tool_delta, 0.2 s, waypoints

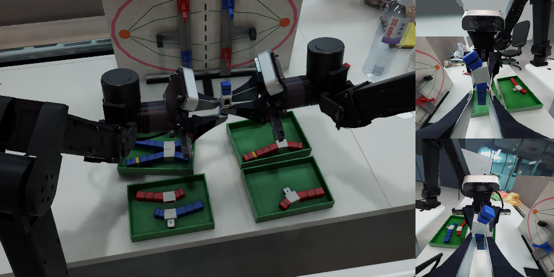R 34 541 493, -99 8 -15, -17 -20 97, 16. L 21 561 496, 98 7 20, 18 19 -96, 28. Camera 715, 0 79 61, 100 0 0

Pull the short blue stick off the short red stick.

R500500500500500500484 L498503486500500499501
